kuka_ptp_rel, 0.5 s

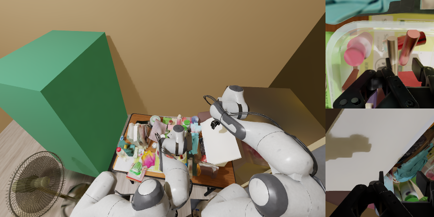R joints 35 -19 -38 -128 -13 113 -38, 468 -361 321, 0 0 -100, -65 76 0, 54. L joints 68 -58 -110 -119 -73 122 -91, 387 -121 46, -1 -8 -100, -100 5 0, 39. Camera -102 -3 1123, 66 2 -75, 5 -100 2

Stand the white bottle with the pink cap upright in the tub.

R: GRIP(61.7)
L: PTP_REL {A1 -0.98, A2 0.93, A3 1.68, A4 -0.28, A5 1.43, A6 -1.05, A7 -0.70}
L: GRIP(39.7)
